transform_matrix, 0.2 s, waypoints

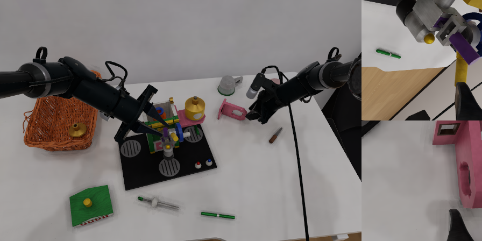R 490 -283 63, 26 43 -86, 85 -52 0, 27. L 363 5 199, -16 -72 -68, 59 -62 52, 21. Camera 8 -5 695, 60 -7 -80, -11 -99 0
right matrix: 0.451 0.853 0.263 0.490 0.738 -0.522 0.427 -0.283 0.502 0.002 -0.865 0.063; gripper: 0.027
left matrix: 0.793 0.588 -0.160 0.363 0.313 -0.619 -0.720 0.005 -0.522 0.521 -0.675 0.199; gripper: 0.021

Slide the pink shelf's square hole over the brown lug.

right matrix: 0.457 0.844 0.280 0.495 0.734 -0.535 0.417 -0.289 0.502 0.015 -0.865 0.063; gripper: 0.026
left gripper: 0.020
